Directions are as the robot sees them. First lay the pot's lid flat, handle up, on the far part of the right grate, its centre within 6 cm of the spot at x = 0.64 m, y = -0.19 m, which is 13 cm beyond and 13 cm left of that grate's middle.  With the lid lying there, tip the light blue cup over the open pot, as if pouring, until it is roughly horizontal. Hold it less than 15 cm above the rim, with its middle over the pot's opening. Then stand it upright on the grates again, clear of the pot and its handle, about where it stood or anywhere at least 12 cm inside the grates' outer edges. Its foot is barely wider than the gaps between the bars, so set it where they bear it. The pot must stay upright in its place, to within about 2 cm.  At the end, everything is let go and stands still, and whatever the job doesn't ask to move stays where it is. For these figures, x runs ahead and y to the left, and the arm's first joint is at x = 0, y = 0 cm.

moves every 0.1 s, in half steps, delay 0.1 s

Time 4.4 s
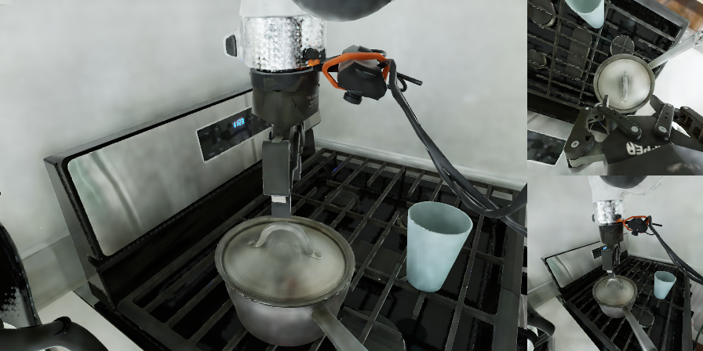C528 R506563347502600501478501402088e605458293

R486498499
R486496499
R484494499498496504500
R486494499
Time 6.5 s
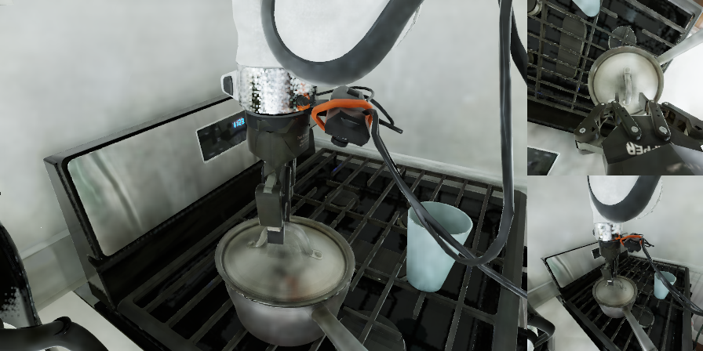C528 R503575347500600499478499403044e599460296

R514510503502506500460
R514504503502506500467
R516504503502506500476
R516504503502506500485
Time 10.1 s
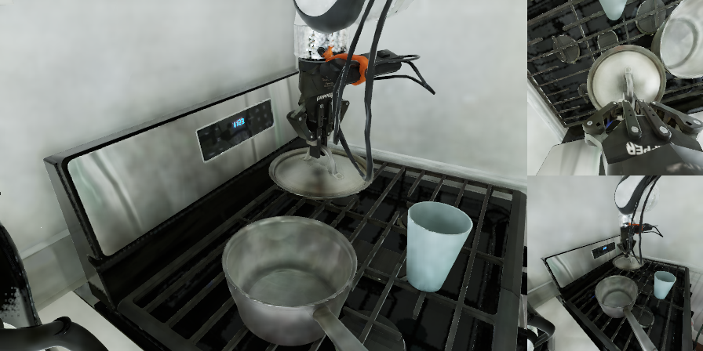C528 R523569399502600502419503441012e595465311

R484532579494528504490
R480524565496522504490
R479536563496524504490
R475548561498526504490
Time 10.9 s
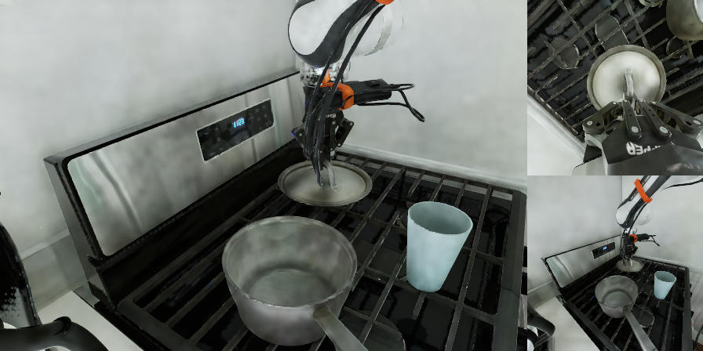C528 R528584414503600499407503464012e588474321

R462554530502528506490
R465542526502522506490
R465536522502516506490
R465528520502512506490
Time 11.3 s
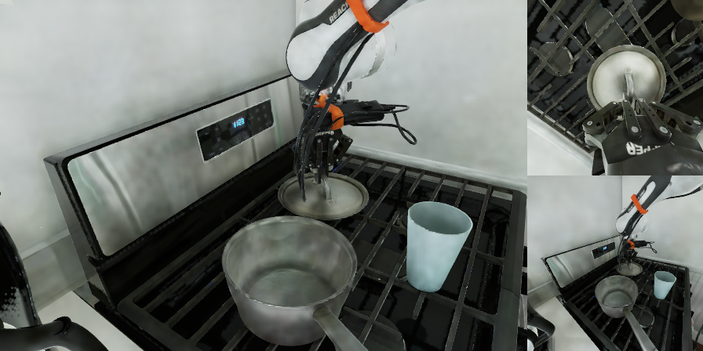C528 R528593415503600500403503476012e585477324

R465524518500510506490
R465520518500508506490
R465516518500508506490
R465512518502506506490
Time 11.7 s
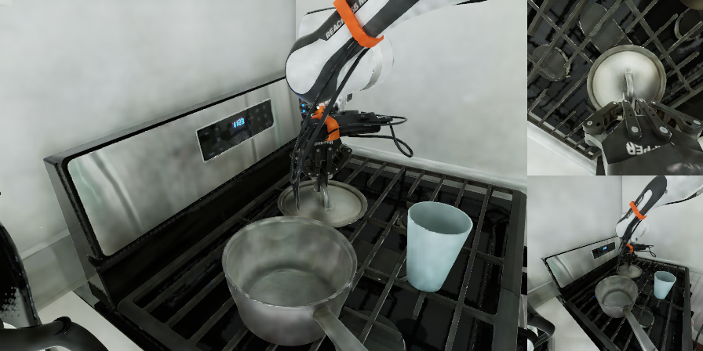C528 R528598416503600499402503481012e584479325

R465510518502504506490
R465510518502502506490
R465510516502502506490
R465508516502502506490
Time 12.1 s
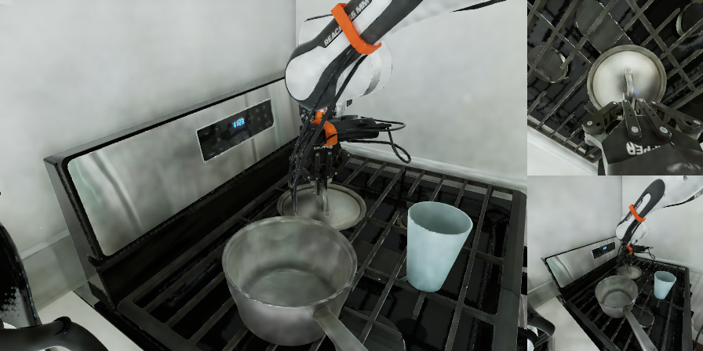C528 R528600416503600499402503482012e583480326

R467508514500500506490
R467506514
R467506514
R467504514
R467504514
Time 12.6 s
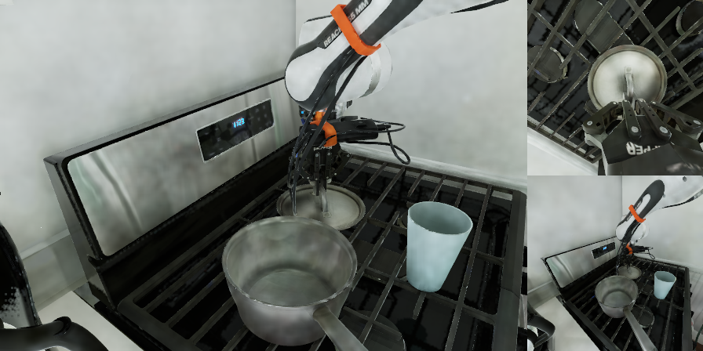C528 R527600416503600499401502483012e583481326

R471504514
R477504509
R486504505
R494504500
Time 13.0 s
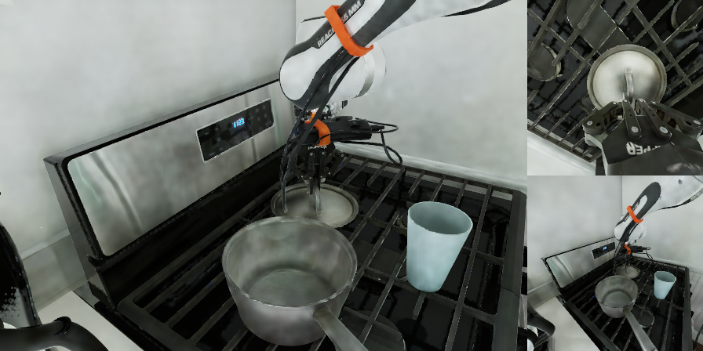C528 R524600418500600500401500484012e582482327

R500504496
R504504494
R506504494
R506504494
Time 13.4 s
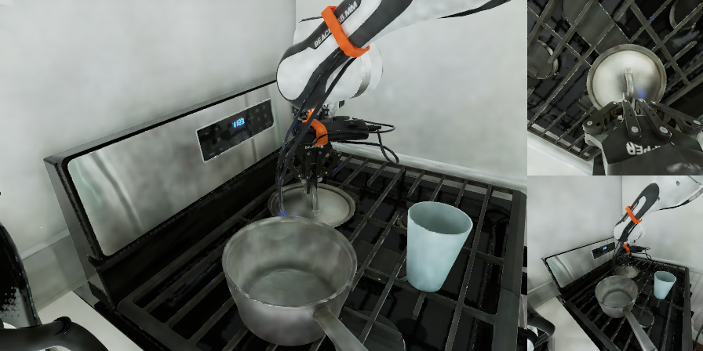C528 R523600419500600500402500483012e581483327

R506504494
R506504494
R506504494
R506504494
R506504494
R506502494498500498540
R506502494500500498540
R506502494500502498540
R500492502502502500540
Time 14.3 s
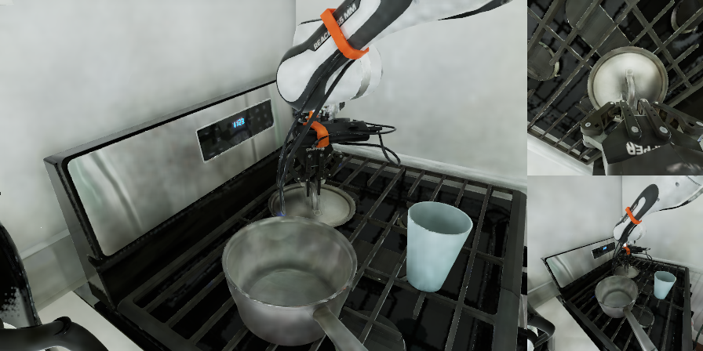C528 R524602417501600498402501482025e581483327

R498468506504502502540
R496450506504502504540
R502416498494504504540
R509390488482506503533
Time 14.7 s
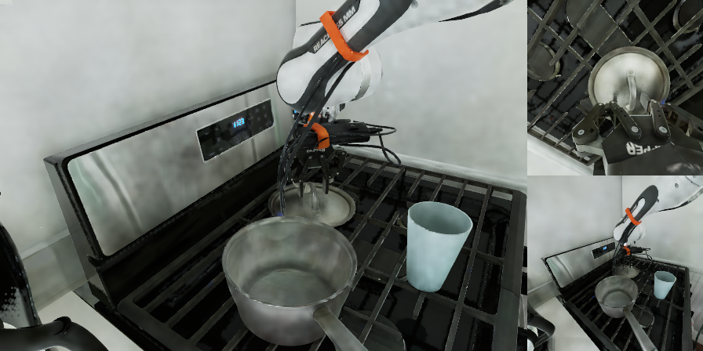C528 R524601418502600498402501482058e581483327

R528394467470510504525
R545410454462514506517
R544440460468512506508
R552464455468510506500
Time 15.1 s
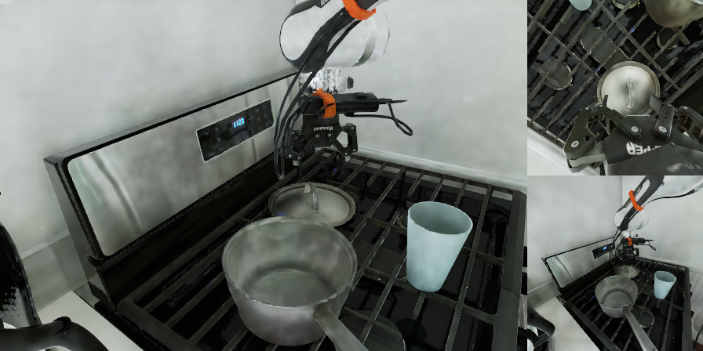C528 R528589412501599484401499487088e584480327

R553480447468510504500
R558486435468510504500
R545486448476508505500
R549484445476508507500
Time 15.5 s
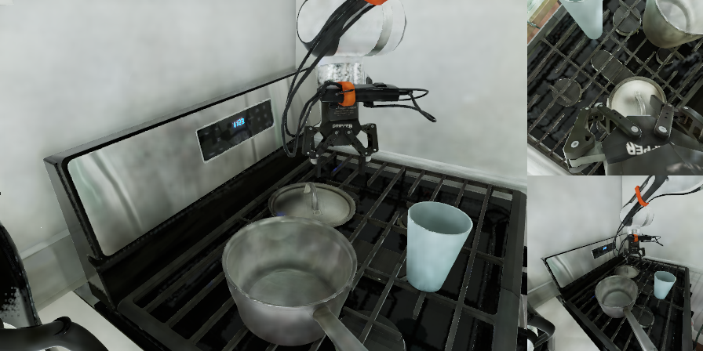C528 R537588405500595468400498492088e588479328

R554480435472510506500
R562480427468512506500
R568482424464514506500
R572486424462514506500
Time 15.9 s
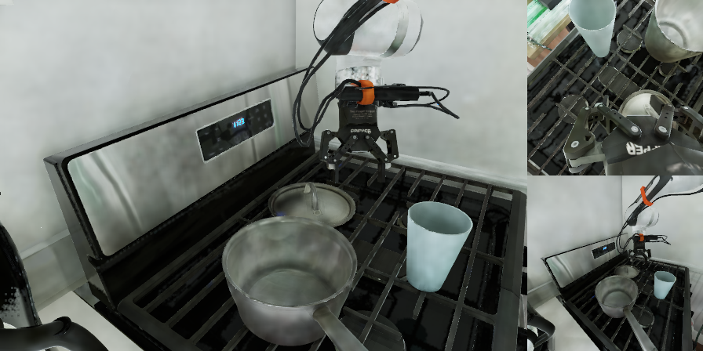C528 R545588397498589454400496497088e591477329

R560488435466514506500
R558492435462514506500
R558496435458516506500
R541498452468512504500
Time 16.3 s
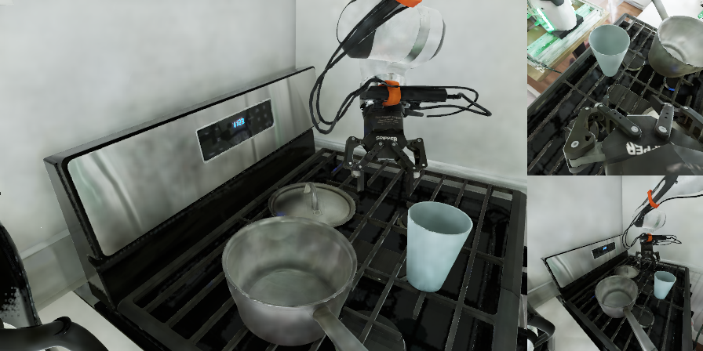C528 R555587387494577437400495504088e595477331

R538506460466514504500
R534508464464514502500
R526506471468512502500
R525508479468512502500
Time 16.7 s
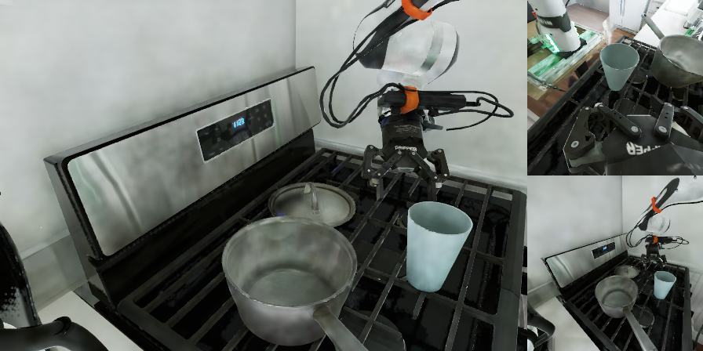C528 R561588379489564424401495510088e597480335

R521506487468512502500
R519504491468510502500
R512504501476508501500
R508504504478508501500
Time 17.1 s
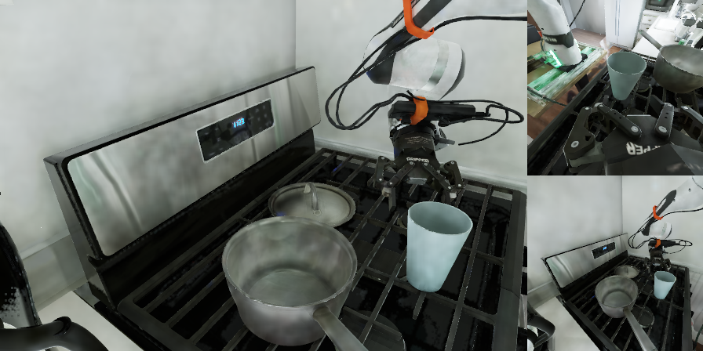C528 R565589374484551416401497516088e597484340

R506502504478508501500
R506500504476508501500
R506502504476510501500
R506504506476510501500
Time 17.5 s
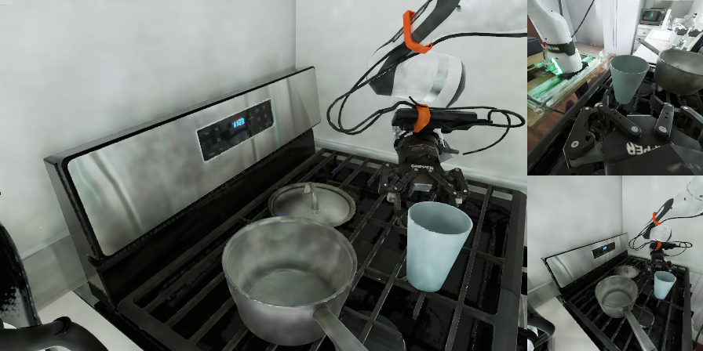C528 R567590372482541411402498519088e598489344

R504504506476510501500
R501502510484508499500
R497498514490506497500
R495494514496504498500
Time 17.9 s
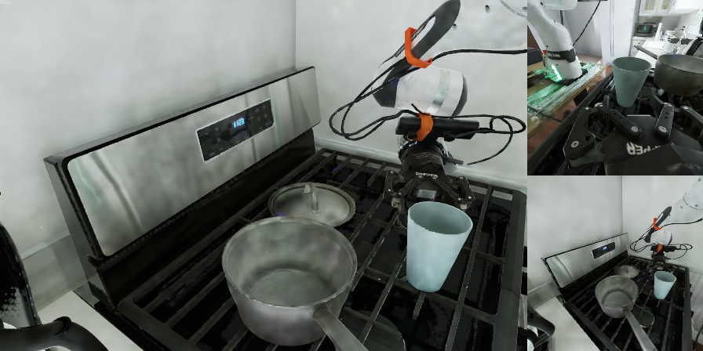C528 R568592371478532408403499522088e598494348

R493490514
R493490514
R493492514
R497492512
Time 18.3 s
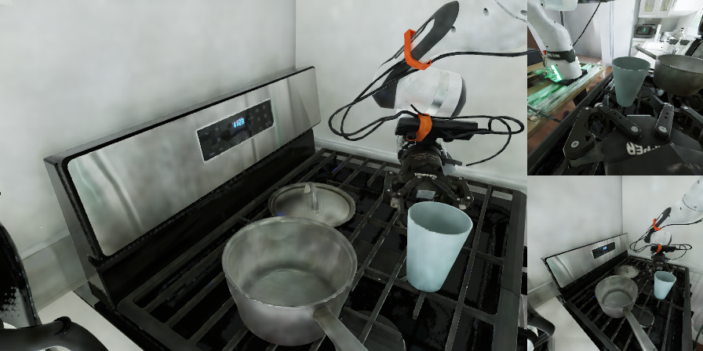C528 R568592372478531408403498523088e599495348

R500496508
hold
hold
hold
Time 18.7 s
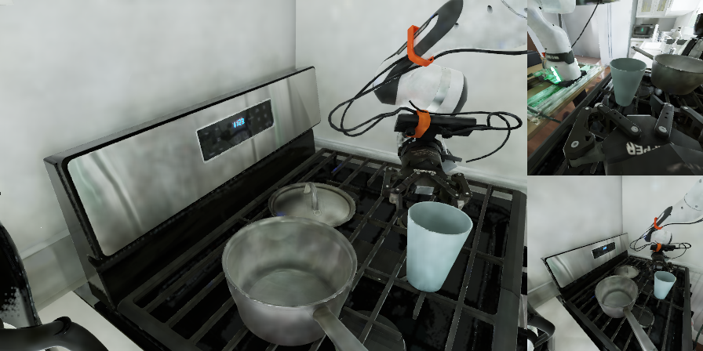C528 R568590373477531408403499524088e600495349

R498504498
R500502498
hold
hold
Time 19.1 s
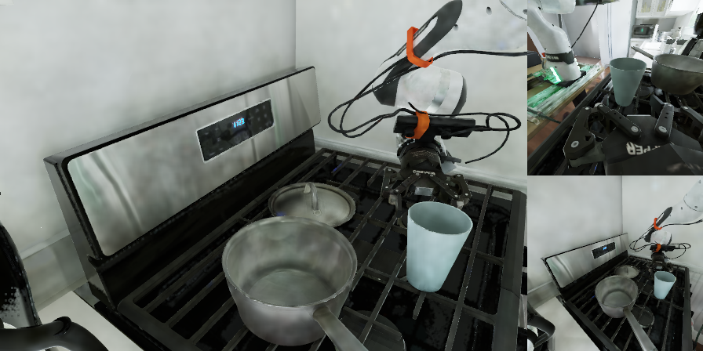C528 R567591373477530408403500524088e600495349

hold
R497504482
R492510466
R485516443
R482522427
R480522425
R482518431
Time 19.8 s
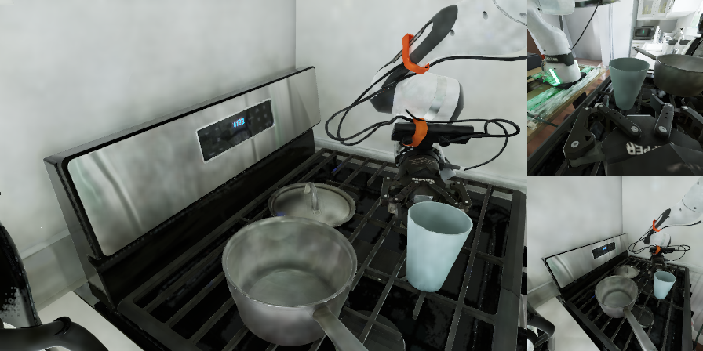C528 R566593368479528406403502523088e599495348

R485512439508502502500
R490506453508504504500
R492504460508504504500
R494504466508504504500
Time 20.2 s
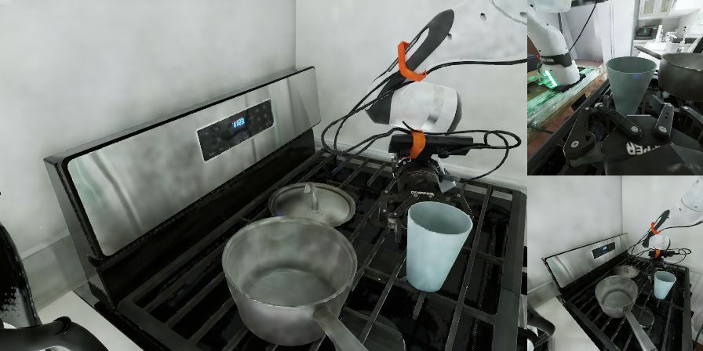C528 R564595361480528406402503522088e597493346

R494506466508504504500
R492508466508504504500
R490508465510504505500
R492508466510504507500
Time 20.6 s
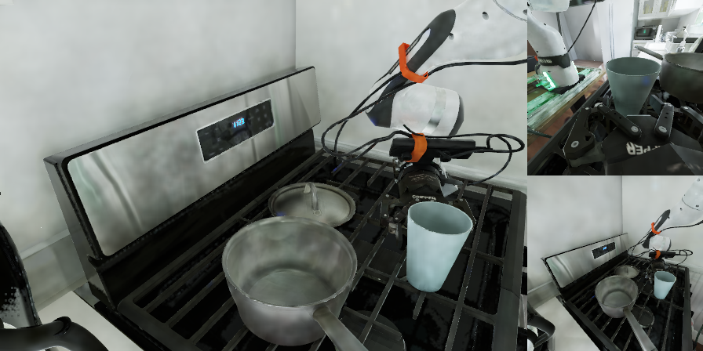C528 R564596358480527406403503522088e597491345

R494504472510504507500
R495502476508502506500
R497502482508502504500
R497502484508502504500
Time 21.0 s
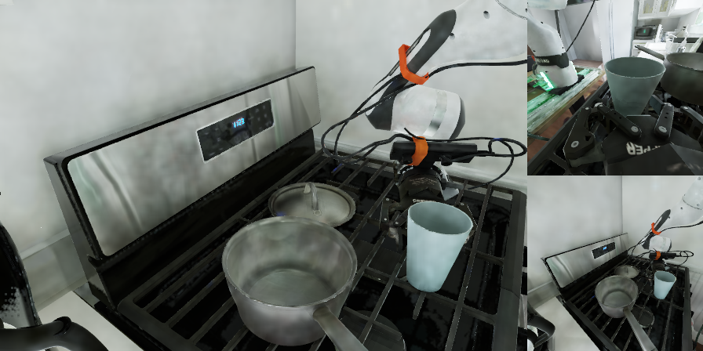C528 R563596356479528406403503522088e596490344

R497502486508502504500
R497502486508504504500
R497500484508502504500
R501500486
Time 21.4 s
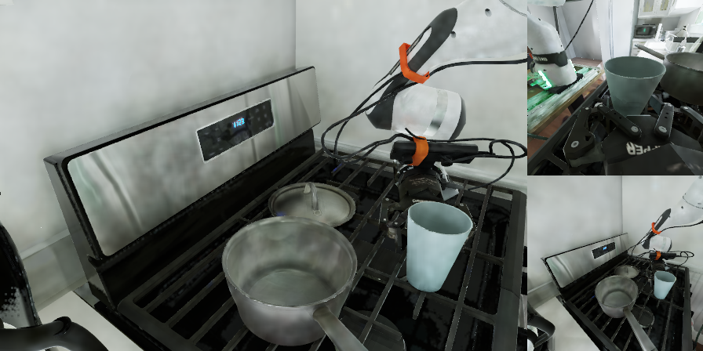C528 R562597356479529407403501523088e597489344

R503500488
R502500494
hold
R502504502
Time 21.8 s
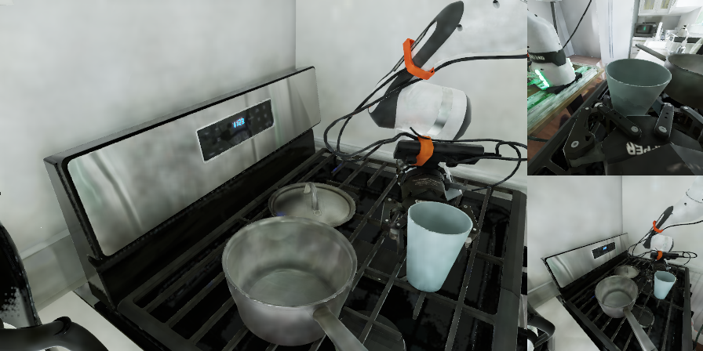C528 R562596354478531408403500523088e597487342

R502504504
R502504504
R500504504
R500504504
R500502504
R500502504
R500502504
R498502504
R498502504498500500460
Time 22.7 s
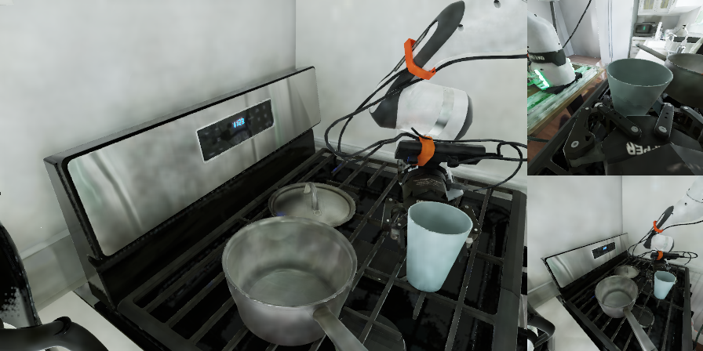C528 R563596354477531408403500524088e597486342

R498502504498500500460
R500502504498500500460
R500500502498500500460
R500500502498500500460
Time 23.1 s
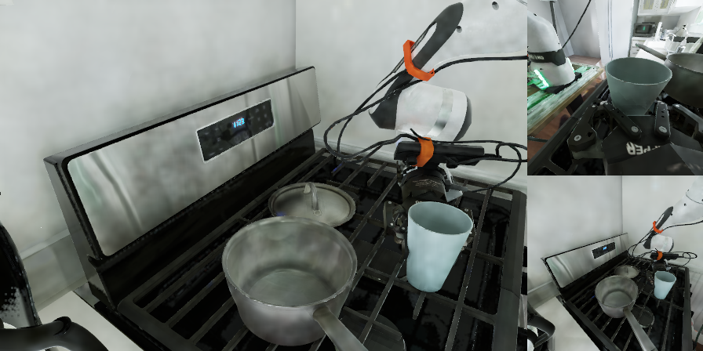C528 R562597354477531408403500524073e597487342

R500500502498500500460
R500500502500500500460
hold
hold
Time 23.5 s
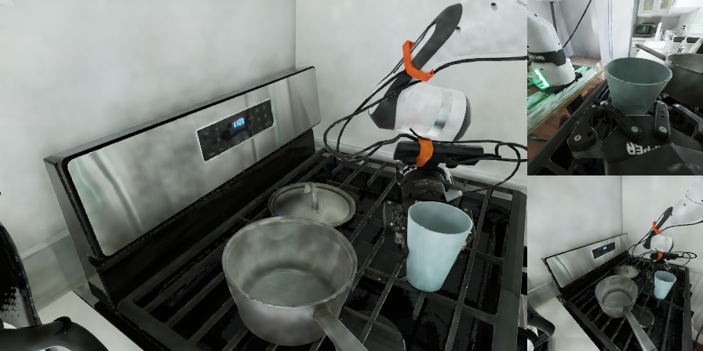C528 R562597354478531407403500524072e597487342

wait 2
R502484500
R502470500
R490428495
R481388489
R457356480
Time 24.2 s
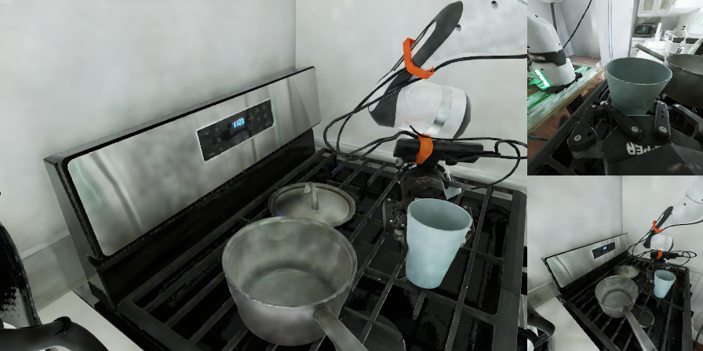C528 R562594355477530407403499524072e597486341

R439340471
R416348459
R401364449
R399398443498502492490
